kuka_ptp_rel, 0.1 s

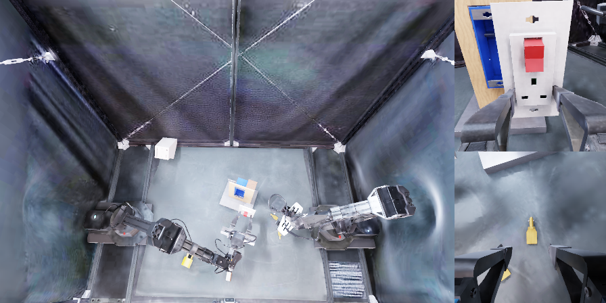R joints 5 -18 63 -31 32 69, 29 -231 47, 24 30 -92, 78 -62 0, 42. L joints -21 49 -9 89 91 -130, 26 -63 113, 94 -34 1, -34 -94 1, 42. Camera -219 18 1251, 44 0 -90, 2 -100 1

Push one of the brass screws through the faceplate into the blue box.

R: GRIP(41.6)
L: PTP_REL {A1 0.01, A2 -0.16, A3 0.25, A4 0.01, A5 -0.02, A6 -0.11}
L: GRIP(0.4)
